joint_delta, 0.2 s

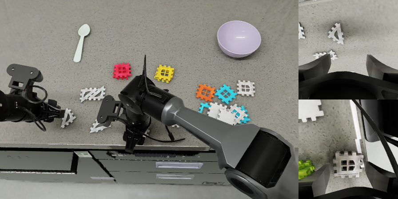R joints 53 119 -98 2 69 -24, 256 49 26, -5 8 -100, -97 23 7, 65. L joints 3 73 -49 -7 47 18, 288 299 90, 43 -13 -89, 19 98 -5, 62. Camera 4 -5 715, 45 4 -89, 2 -100 -3

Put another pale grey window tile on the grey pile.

R497491501502506496501 L500500500500500500501
